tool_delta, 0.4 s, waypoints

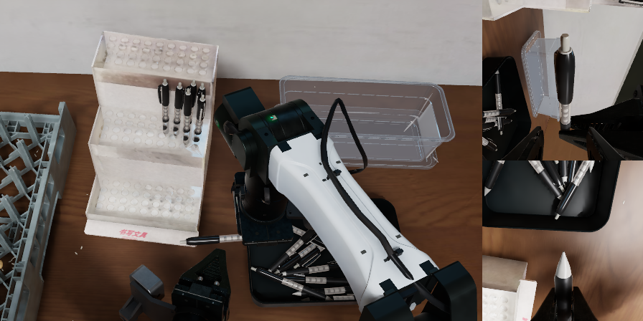R 86 710 332, 1 100 -2, 12 -2 -99, 9. L 33 709 287, 29 16 94, -3 -98 18, 28. Camera 879, 8 84 54, 100 -9 0

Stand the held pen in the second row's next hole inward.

R500500500500500500491 L498500514501496499499
